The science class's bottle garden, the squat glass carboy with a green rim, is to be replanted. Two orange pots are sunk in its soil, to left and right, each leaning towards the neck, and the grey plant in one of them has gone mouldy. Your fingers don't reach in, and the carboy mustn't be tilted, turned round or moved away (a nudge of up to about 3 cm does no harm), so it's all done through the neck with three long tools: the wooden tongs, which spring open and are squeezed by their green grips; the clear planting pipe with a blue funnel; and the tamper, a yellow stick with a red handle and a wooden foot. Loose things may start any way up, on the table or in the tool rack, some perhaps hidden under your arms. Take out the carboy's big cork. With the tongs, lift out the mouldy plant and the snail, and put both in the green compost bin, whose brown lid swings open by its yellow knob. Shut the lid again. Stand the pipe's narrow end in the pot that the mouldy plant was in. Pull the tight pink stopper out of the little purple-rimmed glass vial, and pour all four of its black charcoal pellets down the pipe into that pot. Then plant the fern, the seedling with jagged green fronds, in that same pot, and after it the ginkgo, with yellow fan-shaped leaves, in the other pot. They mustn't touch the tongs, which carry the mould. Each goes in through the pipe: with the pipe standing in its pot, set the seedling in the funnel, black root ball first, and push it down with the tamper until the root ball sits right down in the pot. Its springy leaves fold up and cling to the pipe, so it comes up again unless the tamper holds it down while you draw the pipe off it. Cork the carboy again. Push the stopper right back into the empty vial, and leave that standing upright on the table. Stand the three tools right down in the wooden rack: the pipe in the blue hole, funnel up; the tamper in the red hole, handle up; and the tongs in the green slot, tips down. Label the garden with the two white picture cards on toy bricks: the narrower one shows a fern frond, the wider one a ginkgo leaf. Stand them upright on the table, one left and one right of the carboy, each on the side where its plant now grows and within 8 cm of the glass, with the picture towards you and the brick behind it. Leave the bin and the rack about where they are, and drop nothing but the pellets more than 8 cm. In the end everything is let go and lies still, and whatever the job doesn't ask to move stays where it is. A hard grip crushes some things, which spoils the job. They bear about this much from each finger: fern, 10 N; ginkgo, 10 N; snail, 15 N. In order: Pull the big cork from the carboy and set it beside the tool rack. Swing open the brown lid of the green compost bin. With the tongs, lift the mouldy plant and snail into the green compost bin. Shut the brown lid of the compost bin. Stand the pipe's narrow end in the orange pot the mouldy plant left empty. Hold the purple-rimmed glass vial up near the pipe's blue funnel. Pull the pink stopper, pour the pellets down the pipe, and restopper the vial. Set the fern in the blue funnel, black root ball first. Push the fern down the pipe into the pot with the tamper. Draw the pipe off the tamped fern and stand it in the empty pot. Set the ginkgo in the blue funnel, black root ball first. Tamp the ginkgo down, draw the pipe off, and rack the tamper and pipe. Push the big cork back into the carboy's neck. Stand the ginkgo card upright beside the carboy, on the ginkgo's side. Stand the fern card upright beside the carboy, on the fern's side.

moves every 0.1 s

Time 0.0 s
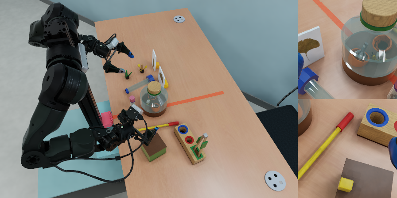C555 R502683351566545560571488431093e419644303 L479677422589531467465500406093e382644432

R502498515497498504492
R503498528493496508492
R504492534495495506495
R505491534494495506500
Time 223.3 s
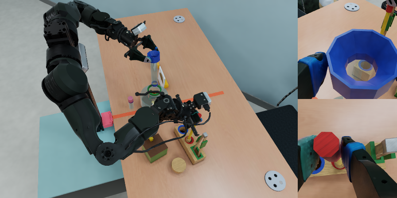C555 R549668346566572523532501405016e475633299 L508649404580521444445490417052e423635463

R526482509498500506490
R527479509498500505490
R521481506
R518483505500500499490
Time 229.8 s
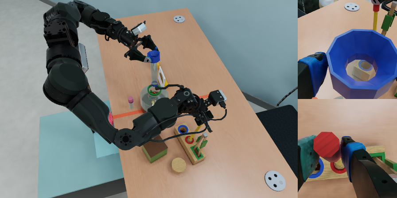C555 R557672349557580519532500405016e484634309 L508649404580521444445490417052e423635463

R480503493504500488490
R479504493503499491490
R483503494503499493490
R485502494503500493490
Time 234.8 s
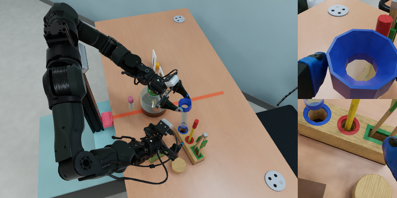C555 R527689338568551553567486427083e458627288 L538673362579521442441498419052e458654426

R496507499 L499506496
R498504500 L499507497
L498508496
L498508496
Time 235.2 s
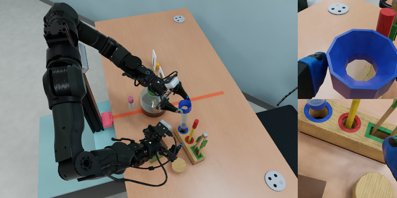C555 R526690337568550554568486428083e458628289 L539676362579521442441498419052e458654425

L498508496
L499505497
L499501497
L498499496
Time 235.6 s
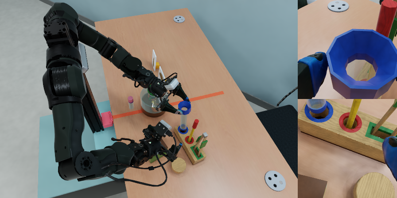C555 R526691337567550554568486428083e458628289 L539678362579521442441498419052e458654424

L498499496
L499500497
L499499497
L499499497
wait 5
L500504500
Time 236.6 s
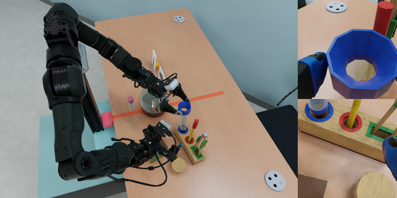C555 R526691337567550554568486428083e458628289 L538678361579521442441498419052e458654424

L500508499501500500490
L500509499
L500508500
L503506499502500502490
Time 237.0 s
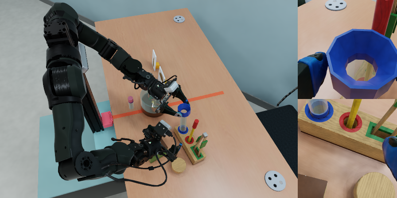C555 R526691337567550554568486428083e458628289 L539680360578521442441499420052e458654422

L504506498503500504490
L503505497502500504490
L503505497502500503490
L503505496502500504490
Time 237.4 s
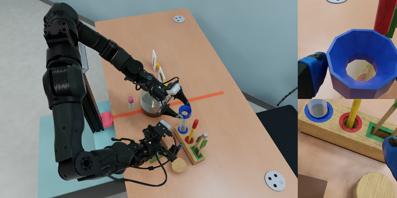C555 R526691337567550554568486428083e458628289 L540682359578526443441499419052e459654420

L504505496503500504490
L503504497502500503490
L501502499
hold
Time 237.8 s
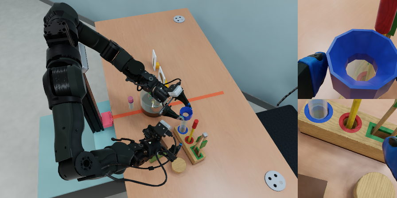C555 R526691337567550554568486428083e458628289 L541684358577530444441499419052e460653419

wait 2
R504509490496500507500 L501510500
R507518480492500513500 L502519499501501502490
R513520474490501514500 L501521499
R514520474491501515500 L500516500
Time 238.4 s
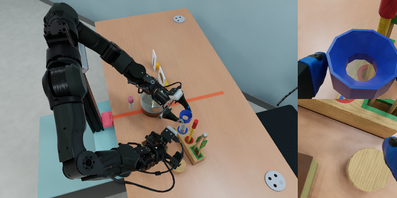C555 R527697331558565550571490430083e460629290 L541689358576532443440499420052e461653415

R510511485495501508500 L500508500
R510508486496502506500 L500503500500499500521
R507512486495501509500 L501500500500499499521
R508512483494501509500 L501500500500500499518
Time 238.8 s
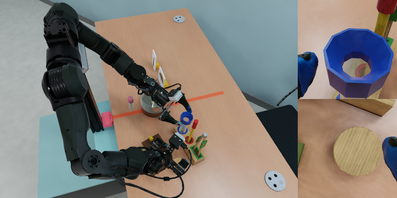C555 R530704324547577543572496430083e463633292 L541691357576531442440498420070e461653414

R507505490497501505500 L500502502
R506504493498501504500 L502499503
R504506493497500505500 L501500502
R505506492497500504500
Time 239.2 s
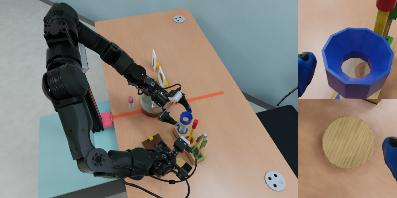C555 R531706321541582540572498430083e465635294 L541691357576531442440499420072e462652414

R505504492498501503500
R504504493498501503500
R504504494498500503500
R504504495498500503500
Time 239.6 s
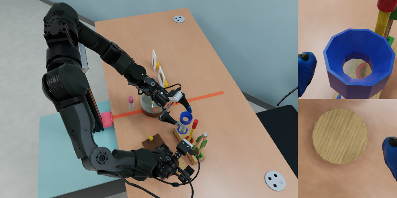C555 R532709319537585538572500430083e467637296 L541691357576531443440499420072e462652414

R503503495498501503500
R502501497
R502500499
hold
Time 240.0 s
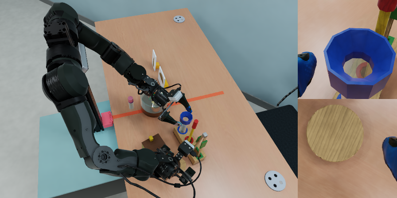C555 R533709318536586537571500430083e469637297 L541691358576531443440499420072e461652415

hold
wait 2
R501505500 L489493508
R502511501 L479487516
R502516502 L471483518
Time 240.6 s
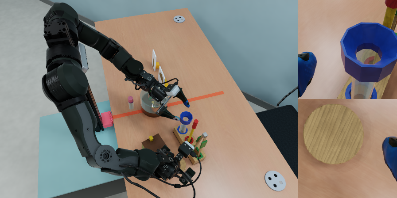C555 R533712318535586536571500430083e469639299 L537688364577532445441501419072e458654423

R502511501 L477488507e479511521
R502510500 L478490509497501500500e477510517
R503512500 L475494518497500500500
R502515502 L471496525
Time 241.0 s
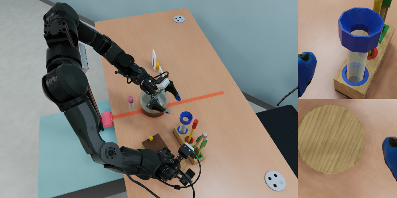C555 R534717319536586537571500430083e472642303 L528685370576531443441499420072e450657433

R501511501 L480497516
R502510500 L480496514498501499512
R503512500e511503512 L476496519498501498513e472502518
R503515501e513504517 L472499527499500499508e467499522
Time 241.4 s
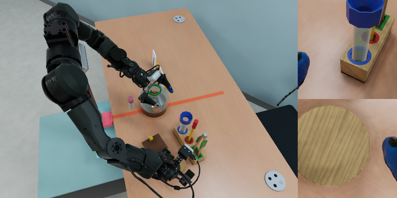C555 R535722319536586537571501430083e474644307 L519684379577529443441500419083e441656442

R502511499 L480498517
R501504498499500500460 L480496515498501499500
R501500498499500500460 L476495519498501498500
R501499499500500500460 L472499526
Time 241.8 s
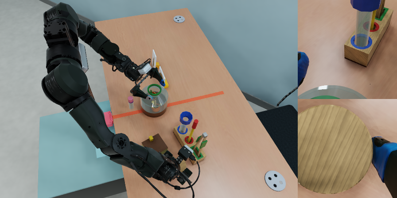C555 R535724319535586537571501430062e477645310 L511683387578527443441500420084e432653449

R501499500500500499460 L480499516499500499500
R501499499500500499460 L480497515
R500500500500500500460 L476497520498501499500
L473498527
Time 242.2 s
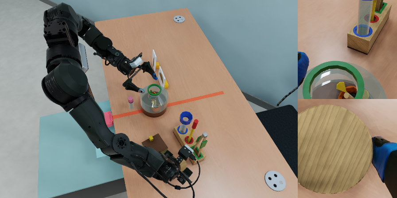C555 R535724320535586537572500430062e477645310 L504682394578524442440501420084e425649454

L481499517
L480498515499500499500
L476496519498501498500
L473499525
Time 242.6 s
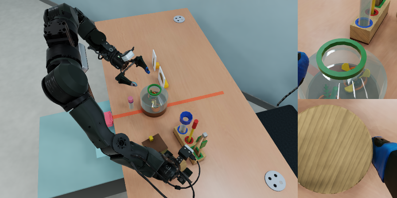C555 R535724320535586537572500430062e477645310 L495681402578522442440501420084e418642459

L481499517499500500500e484485506
L484499513e487489503
Re503496499 L484499512
Re503496499 L485500513500501500500
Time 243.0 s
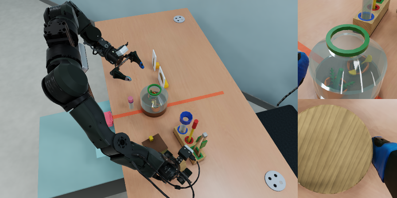C555 R535724320535586537571501430062e477645310 L488680410579521442441500419084e412635462

L488500508
L490500507
L492500506499500500500
L493501505
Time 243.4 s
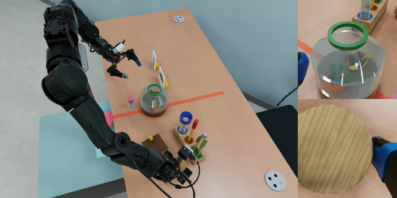C555 R535724320535586537572501430062e477644310 L485679413579519442440500420084e411632463

L493502504
L493502505
L493501505
L494501504
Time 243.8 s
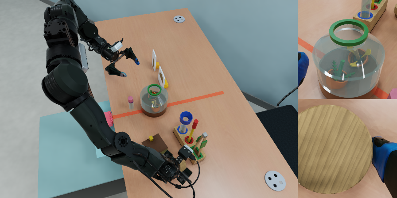C555 R535724320535586537572501430062e477644310 L483679415579519442440501420084e410630464

L496502501
L498502500
L498502500
L498502499
L499502499
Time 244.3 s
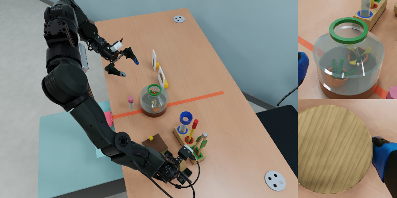C555 R535724320535586537572501430062e477644310 L482679415579519441440500420084e410629464

hold
hold
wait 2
R500482502
R499465504
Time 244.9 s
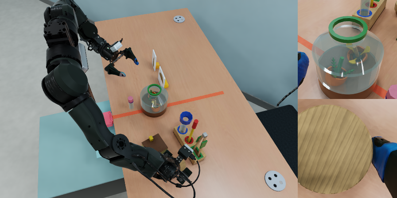C555 R534721319534588534571500430062e476641306 L482679415579520441440500420084e410629464

R498451516501496499490
R494450529502492499490
R493449536502490499490
R492449536501490499490
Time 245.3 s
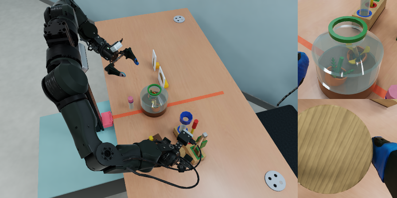C555 R531703327530588537577501436062e471631295 L482679415578520441440500420084e410629464

R494448535500491498490
R494448537501490498490
R493460538501490499490
R494471536500491498490
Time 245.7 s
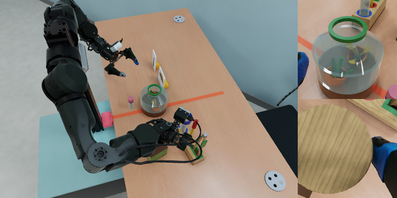C555 R527687339525589538584500445062e471625293 L482679415578520441440500420084e410629464

R492478535500491499490
R491484540501490499490
R491489541501489499490
R490492541500489499490
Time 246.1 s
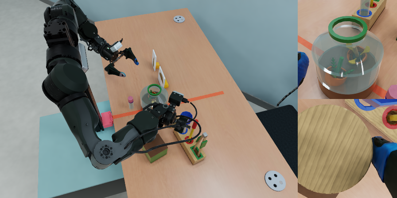C555 R523682353520589540590500457062e474628296 L482679415578520441440500420084e410629464

R490495539500490499490
R489497540500489500490
R488498539499489500490e514518521
R494497526500493499490e508513515
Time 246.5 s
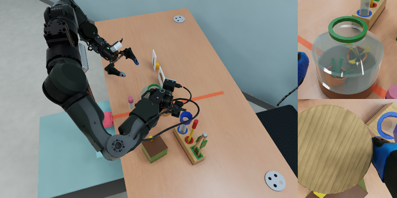C555 R519681367514590541595499470062e480633303 L482679415578520441440500420084e410629464

R494496527502494500490
R492498529499493500490
R488498540500490500490
R494497526501493500490
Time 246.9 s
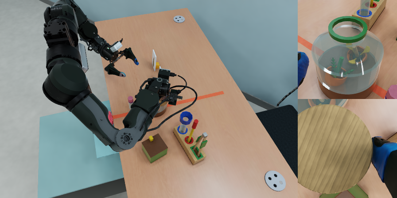C555 R514681378508590542598500480062e484636310 L482679415578520441440500420084e410629464

R495499523500494500490
R494499527498493500490
R488498539500490501490
R493497526501494500490
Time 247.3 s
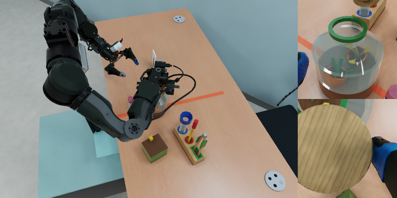C555 R511681389504591541599501490062e488638319 L482679415578520441440500420084e410629464

R496499519499496500490
R496500519499495500490
R494499524500494500490
R496499518500496500490
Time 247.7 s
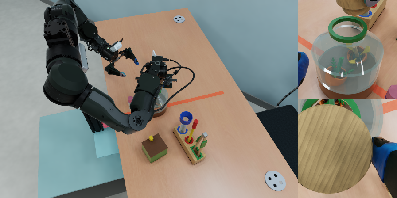C555 R509681396500592540600501496062e490639325 L482679415578520441440500420084e410629464

R498499514500497500490
R499501510500497500490
R499503508
R500502505
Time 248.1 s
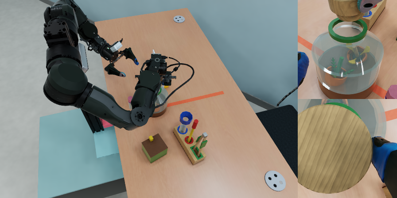C555 R508682399499592539600501499062e491639328 L482679415578520441440500420084e410629464

R499503503e502498501
R500506502e501499500
R501507501
R501506501
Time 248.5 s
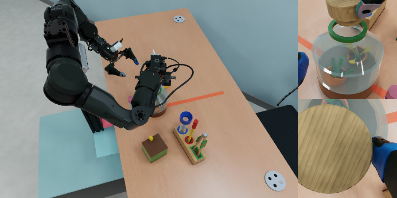C555 R508684399499592539600501499062e491639328 L482679415578520441440500420084e410629464

R500504501
R500502501
hold
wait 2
R499505501499499499490
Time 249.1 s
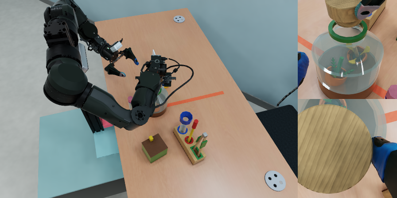C555 R509685399500592539600500499062e491639329 L482679415578520441440500420084e410629464

R498511500498499499490
R497509500
R498505501
R500502503
